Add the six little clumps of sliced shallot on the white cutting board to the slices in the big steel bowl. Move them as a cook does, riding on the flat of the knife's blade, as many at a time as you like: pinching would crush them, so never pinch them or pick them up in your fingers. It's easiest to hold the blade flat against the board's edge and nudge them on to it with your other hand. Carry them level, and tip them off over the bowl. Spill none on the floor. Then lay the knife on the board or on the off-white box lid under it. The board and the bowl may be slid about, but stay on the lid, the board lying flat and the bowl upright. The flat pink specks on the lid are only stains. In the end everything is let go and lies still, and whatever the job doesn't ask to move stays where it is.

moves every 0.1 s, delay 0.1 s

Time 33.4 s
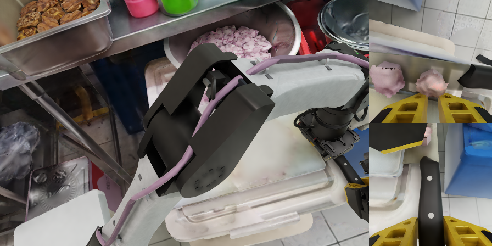C556 R564639296479570569596499529023 L552636316511599503544497410009

L484456499506502494500
L485459499506502494500
L492468502505502495500
L497485505504501497500
L497498504
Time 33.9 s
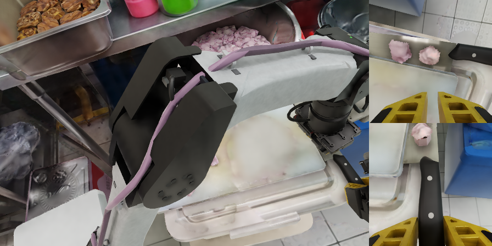C556 R564639296479570569596499529023 L549625314517598506543498410009

L497499505
L497499505
L497499505
L498498505
L500496505
L501495504
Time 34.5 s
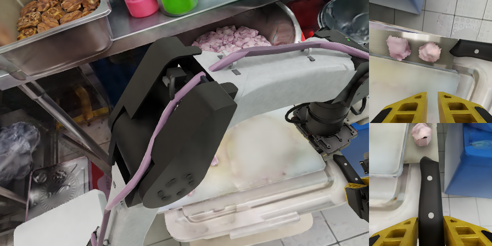C556 R564639296479570569596499529023 L548627314515599505542498409009

L501495503
L500496502
L500498501
hold
hold
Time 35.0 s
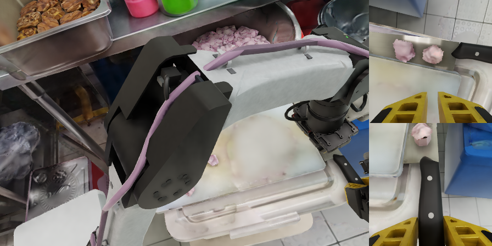C556 R564639296479570569596499529023 L548625315517598507542499409009

hold
L485500497499498502500
L470499494498496503500
L461498493497495504500
L459495494498494503500
L459495494498494503500
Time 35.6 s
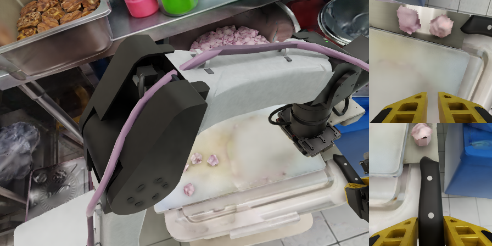C556 R564639296479570569596499529023 L537625314514599506545499411009

L460498492497494503500
L460499493497493503500
L459500492497493503500
L460500492498493503500
L460499491498493502500
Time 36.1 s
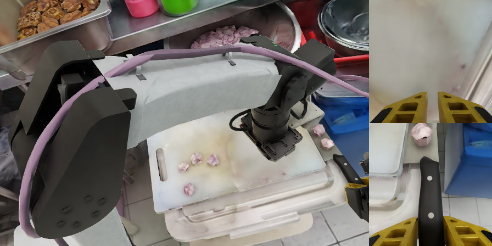C556 R564639296479570569596499529023 L519624311510599504552499415009

L460499492498494501500
L460500492498494501500
L460500492499494501500
L460500491500495500500
L462500491500495500500
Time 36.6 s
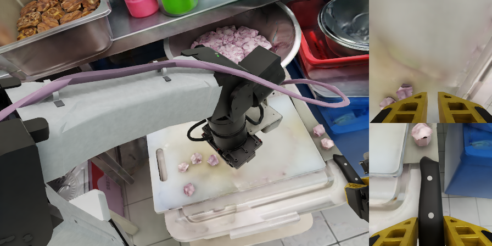C556 R564639296479570569596499529023 L502623308509599505560499420009

L461499492501495499500
L464500493502496499500
L466501493501497500500
L475501494501499500500
L487509497496500503500
